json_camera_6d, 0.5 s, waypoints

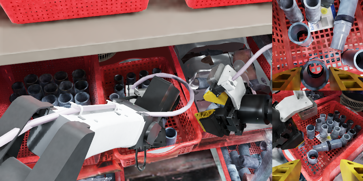R 146 35 704, -75 0 66, 46 -72 52, 49. L 11 104 784, -1 17 99, 100 -5 2, 33. Camera 738, 0 -67 -74
{"right": {"position": [0.146, 0.035, 0.704], "rotation": [-0.472, -0.692, -0.546, 0.456, -0.722, 0.520], "gripper": 0.049}, "left": {"position": [0.011, 0.104, 0.784], "rotation": [-0.053, -0.984, 0.170, 0.999, -0.050, 0.019], "gripper": 0.033}}

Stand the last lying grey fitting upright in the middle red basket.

{"right": {"position": [0.153, 0.037, 0.708], "rotation": [-0.471, -0.711, -0.521, 0.488, -0.703, 0.518], "gripper": 0.050}, "left": {"position": [0.007, 0.096, 0.791], "rotation": [-0.097, -0.986, 0.136, 0.993, -0.086, 0.083], "gripper": 0.019}}
